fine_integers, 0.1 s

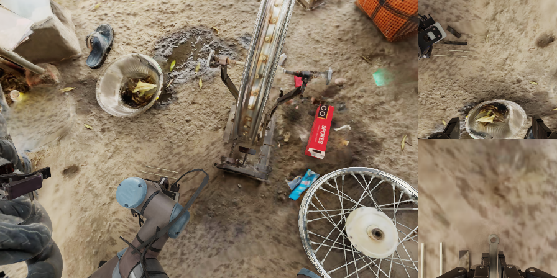R 346 153 34, 0 0 -100, -100 6 0, 13. L 366 367 421, 47 3 -88, -2 100 2, 87. Camera 364 -80 845, 28 11 -95, 15 -99 -8
34562,15315,3400,21492,-22847,-20,1307,36643,36651,42077,-226,26485,333,8699

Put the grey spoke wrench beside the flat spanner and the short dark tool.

34596,15493,2805,21474,-22868,-34,47,36644,36652,42077,-225,26485,333,8701
